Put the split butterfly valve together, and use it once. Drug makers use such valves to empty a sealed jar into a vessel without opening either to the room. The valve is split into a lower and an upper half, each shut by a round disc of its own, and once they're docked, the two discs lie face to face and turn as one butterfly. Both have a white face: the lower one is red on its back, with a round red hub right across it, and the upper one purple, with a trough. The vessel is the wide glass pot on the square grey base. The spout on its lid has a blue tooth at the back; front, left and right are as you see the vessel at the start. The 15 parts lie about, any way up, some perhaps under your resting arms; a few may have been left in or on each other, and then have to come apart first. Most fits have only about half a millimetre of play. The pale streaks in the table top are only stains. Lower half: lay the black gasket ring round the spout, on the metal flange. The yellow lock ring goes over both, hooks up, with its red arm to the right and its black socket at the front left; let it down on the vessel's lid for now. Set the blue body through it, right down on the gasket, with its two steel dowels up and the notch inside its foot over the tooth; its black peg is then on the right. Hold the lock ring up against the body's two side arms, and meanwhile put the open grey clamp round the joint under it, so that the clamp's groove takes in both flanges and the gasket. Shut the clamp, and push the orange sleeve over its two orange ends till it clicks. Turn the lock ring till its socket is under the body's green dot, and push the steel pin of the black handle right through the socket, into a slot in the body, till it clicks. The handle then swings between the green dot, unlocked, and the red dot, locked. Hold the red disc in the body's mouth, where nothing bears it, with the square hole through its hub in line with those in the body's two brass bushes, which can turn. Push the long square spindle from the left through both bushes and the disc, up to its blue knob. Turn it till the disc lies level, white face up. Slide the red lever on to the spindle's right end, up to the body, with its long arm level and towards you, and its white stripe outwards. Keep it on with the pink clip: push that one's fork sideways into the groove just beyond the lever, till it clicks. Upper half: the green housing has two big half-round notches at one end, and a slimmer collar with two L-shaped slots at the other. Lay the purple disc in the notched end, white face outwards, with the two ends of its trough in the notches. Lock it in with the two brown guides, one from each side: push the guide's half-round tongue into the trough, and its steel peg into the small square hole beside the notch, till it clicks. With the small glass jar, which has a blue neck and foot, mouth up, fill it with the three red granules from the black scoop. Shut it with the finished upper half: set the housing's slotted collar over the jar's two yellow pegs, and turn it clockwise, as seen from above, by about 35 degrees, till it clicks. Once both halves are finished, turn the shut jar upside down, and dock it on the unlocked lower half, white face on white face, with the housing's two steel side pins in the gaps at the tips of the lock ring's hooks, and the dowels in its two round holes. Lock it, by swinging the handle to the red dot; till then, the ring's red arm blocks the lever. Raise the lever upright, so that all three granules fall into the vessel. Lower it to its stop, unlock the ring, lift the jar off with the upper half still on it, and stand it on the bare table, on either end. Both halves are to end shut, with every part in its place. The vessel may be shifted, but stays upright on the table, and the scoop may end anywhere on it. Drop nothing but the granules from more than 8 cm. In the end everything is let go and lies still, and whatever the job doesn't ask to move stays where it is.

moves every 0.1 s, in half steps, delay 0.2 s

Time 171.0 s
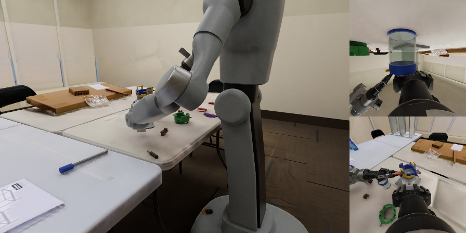C517 R482556556430571498498501600031e597483623 L460563542495500600400500495022e506523396

hold
hold
L500500500500500500521
L500500500500500500521
L500500500500500500518
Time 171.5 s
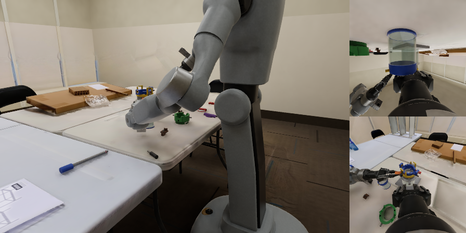C517 R482556556430571498498501600031e597483623 L460563542494500600400500494022e507524396

L500500500500500500506
hold
hold
hold
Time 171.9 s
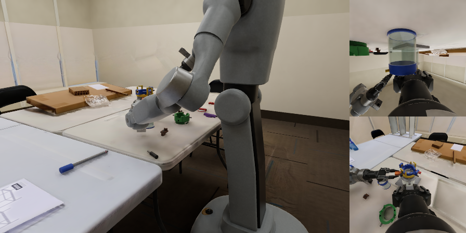C517 R482556556430571498498501600031e597483623 L460563542494500600400500494041e507524395

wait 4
L500500488
L503500476
L502500470
L501496472
L500496478e519500487
L503470462500500500492e519480465
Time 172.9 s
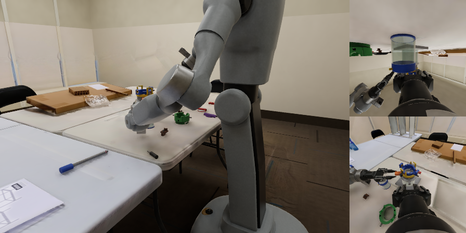C517 R482556556430571498498501600031e597483623 L461563537494500600400500494041e508522392

L507442444500500500492
L515430423500498490494
L525432415500496478500
L528462438497498473500
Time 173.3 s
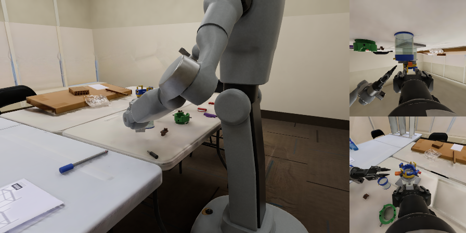C517 R482556556430571498498501600031e597483623 L461557527493500600400502493035e510515384

L519480467497498475500
L511490486500498482500e517488485
L509494483498496477500e519488485
L507494477500494469500
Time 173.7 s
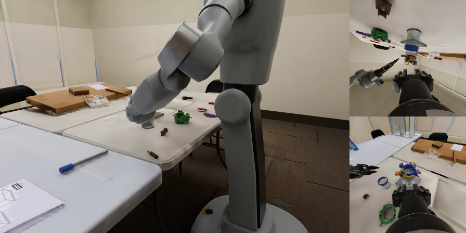C517 R482556556430571498498501600031e597483623 L464550516491503600402519491034e510500373

L507496485500498482500
L509496485498496479500
L509496477498494469500
L509498483498496479500
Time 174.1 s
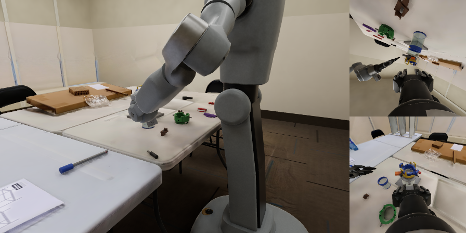C517 R482556556430571498498501600031e597483623 L465549512488506599408536487034e512496370

L509498483500496480500
L509498477499494471500
L510500482498496477500
L509498483500496478500
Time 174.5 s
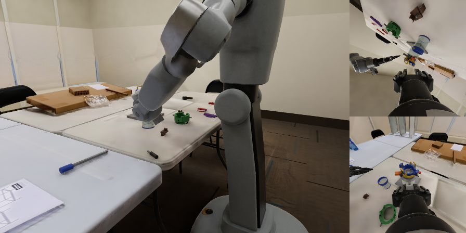C517 R482556556430571498498501600031e597483623 L466549507485509598417553482034e511489367

L509500477501494472500
L510500482500496478500
L510500482500494480500
L509500477501492474500
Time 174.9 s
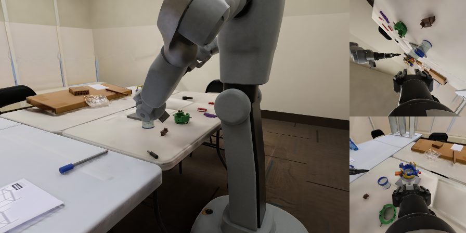C517 R482556556430571498498501600031e597483623 L467549503482512598429567479034e509481366

L510500480500496478500
L510500480500496478500e466450508
L510502478501492474500
L512504480500494478500
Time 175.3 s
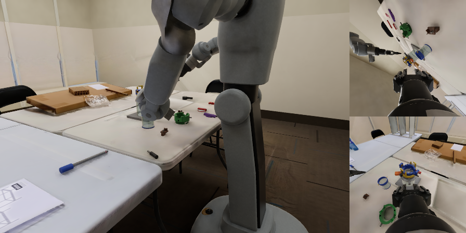C517 R482556556430571498498501600031e597483623 L468550498480515597442578476034e505473366

L512504480500494478500
L510502478501492474500
L518506481501496476500e424446556
L516510479500496480500e473472523
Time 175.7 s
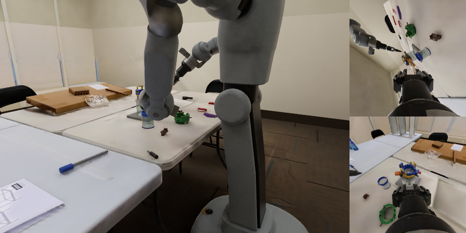C517 R482556556430571498498501600031e597483623 L468550493476517595459587474034e495461371

L509506477502492478500
L510502482502494480500
L509502485501496484500
L507502487501496486500e502492498
